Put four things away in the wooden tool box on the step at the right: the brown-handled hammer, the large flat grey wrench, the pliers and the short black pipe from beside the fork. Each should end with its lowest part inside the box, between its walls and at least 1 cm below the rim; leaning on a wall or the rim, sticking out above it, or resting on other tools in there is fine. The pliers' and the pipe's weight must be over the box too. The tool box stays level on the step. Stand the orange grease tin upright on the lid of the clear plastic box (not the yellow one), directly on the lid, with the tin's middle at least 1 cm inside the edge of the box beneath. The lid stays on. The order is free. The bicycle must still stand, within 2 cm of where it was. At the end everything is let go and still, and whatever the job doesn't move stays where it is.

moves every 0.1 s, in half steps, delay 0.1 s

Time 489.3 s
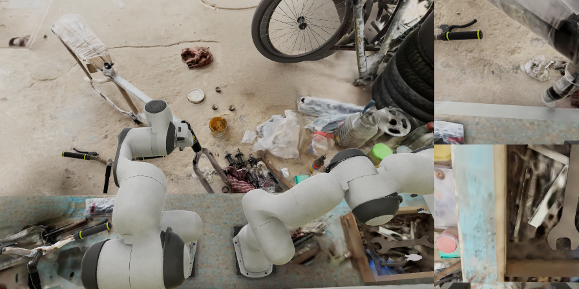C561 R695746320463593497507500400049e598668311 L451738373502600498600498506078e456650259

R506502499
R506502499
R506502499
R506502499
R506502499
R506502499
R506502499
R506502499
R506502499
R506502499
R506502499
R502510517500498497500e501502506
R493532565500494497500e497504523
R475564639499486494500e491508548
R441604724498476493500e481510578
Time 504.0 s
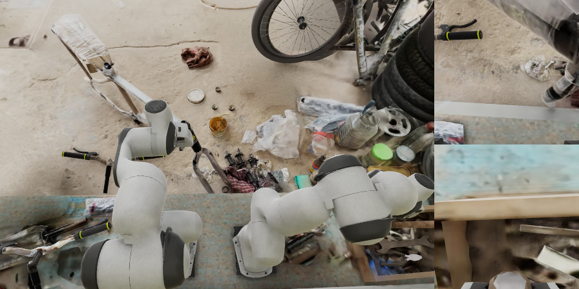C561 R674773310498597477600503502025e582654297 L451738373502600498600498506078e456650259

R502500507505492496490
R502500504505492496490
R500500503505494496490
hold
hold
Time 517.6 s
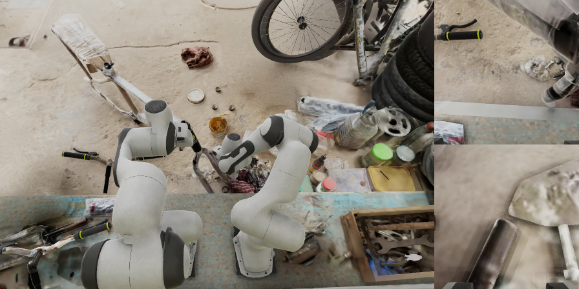C561 R507844391480594472428506570046e566700369 L451738373502600498600498506078e456650259

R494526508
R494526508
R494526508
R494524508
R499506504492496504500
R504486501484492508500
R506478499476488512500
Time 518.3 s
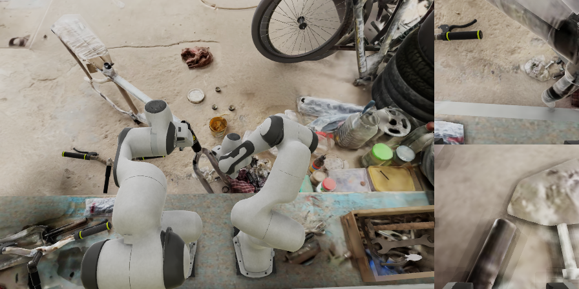C561 R507844391481594471428507569046e567700368 L451738373502600498600498506078e456650259

R508474499470486517500
R509478494468486519500
R507482488467486520500
R498492489475488519500
R490498493484492515500
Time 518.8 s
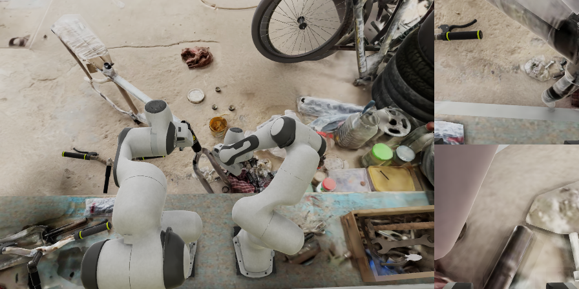C561 R511839390479587455422513562046e574701366 L451738373502600498600498506078e456650259

R488502496489496512500
R487500498490496510500
R488500499491498508500
R492498501493498510500
R493500502495498506500
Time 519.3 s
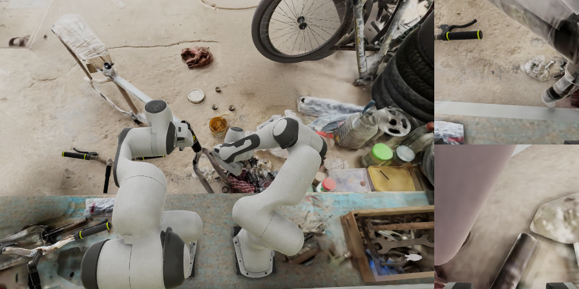C561 R509839389477585452421513560046e576703366 L451738373502600498600498506078e456650259

R497500500496500505500
hold
hold
hold
hold
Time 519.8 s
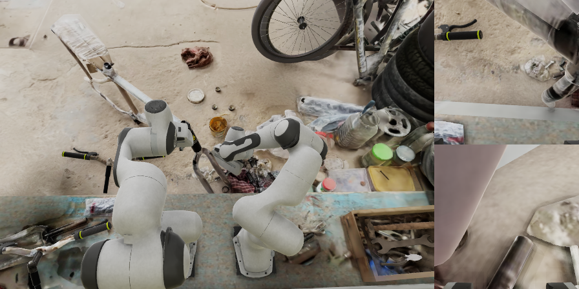C561 R509840389475583450421512560046e577705366 L451738373502600498600498506078e456650259

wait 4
R499512492
R495522484
R493530480
R493536477
R492536481
R492534487
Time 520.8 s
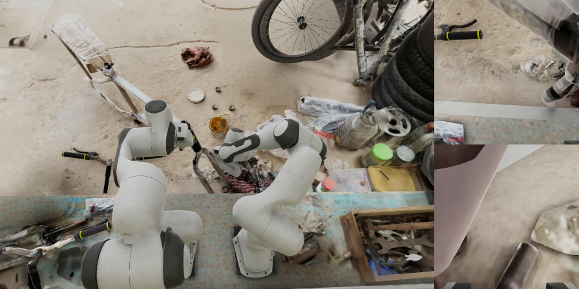C561 R508842386474582448420513559046e577707367 L451738373502600498600498506078e456650259

R493532492507500498500
R495528496507500498500
R498524499507500498500
R500520503507500498500
R501516506508500496500
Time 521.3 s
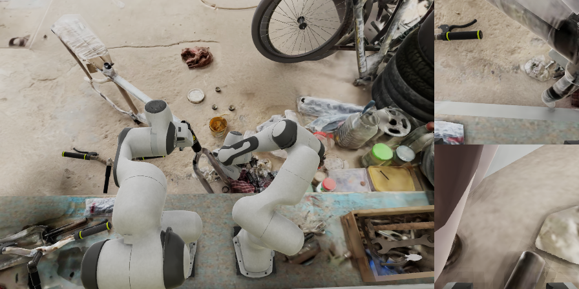C561 R507844384474581448420512559046e576709367 L451738373502600498600498506078e456650259

R502516507508500496500
R501514506508500496500
R501514506506500495500
R500512503505500496500
R499508502
R499506502501502498483
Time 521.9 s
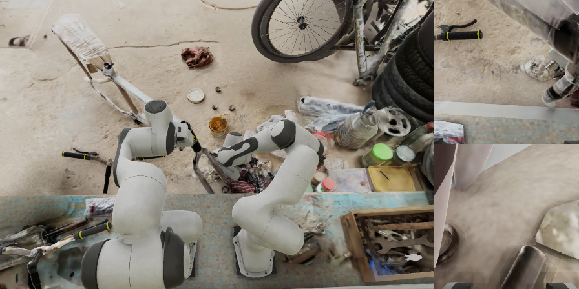C561 R507846385475583450420512559046e575709368 L451738373502600498600498506078e456650259

R500504500500502500483
R500502500500502500495
R503498500
R503498500
R503498500
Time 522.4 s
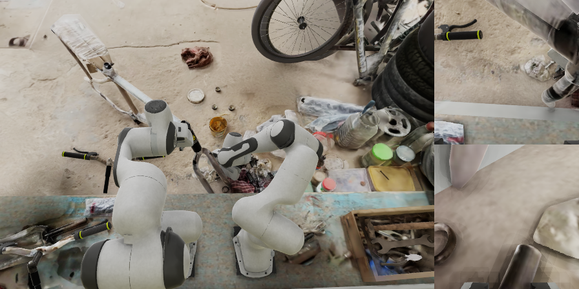C561 R506846385475583451421512560026e575709368 L451738373502600498600498506078e456650259

R503498500500500500473
R503498500500500500473
R502498497500500500481
R501496498500500500481
R501496498500500500482
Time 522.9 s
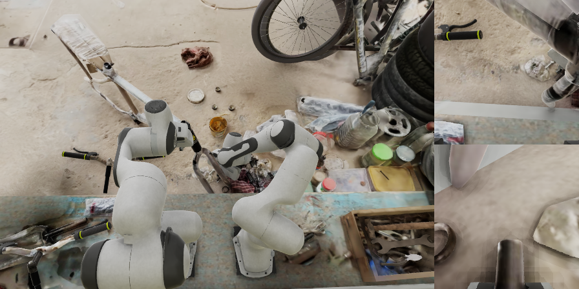C561 R507846385475584451421512560018e575708367 L451738373502600498600498506078e456650259

R508464529500502500490
R512432560498504499490
R519392577496512499490
R524360581492516497490
R526340565488522496490
R526332545485524494490
R524328521483528492490
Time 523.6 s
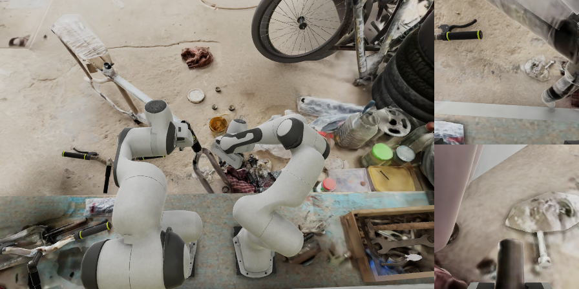C561 R510827401470583453428513569018e579698362 L451738373502600498600498506078e456650259

R522328501483532492490
R522326484483534492490
R523326473482536491490
R525328461480538490490
R524330455481538488490
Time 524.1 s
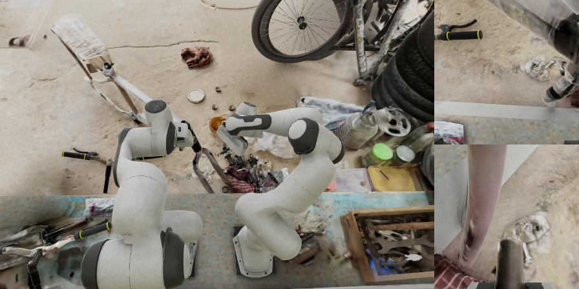C561 R513798405462581455447520582018e581680350 L451738373502600498600498506078e456650259

R524334448481538488490
R524336443481540485490
R524340438481540485490
R524344435481540485490
R519394442485528486490
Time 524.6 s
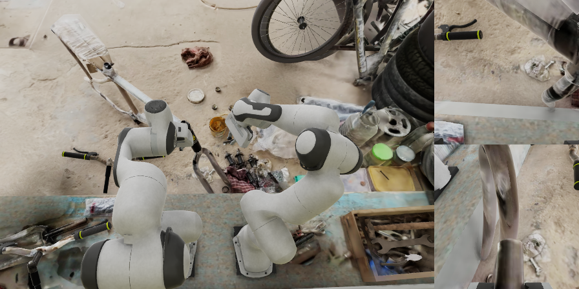C561 R517767402452578460471529591018e578662332 L451738373502600498600498506078e456650259

R513444450487516488490
R504488458490506490490
R494502465491502496490
R489502472490500500490
R488498476492500501490
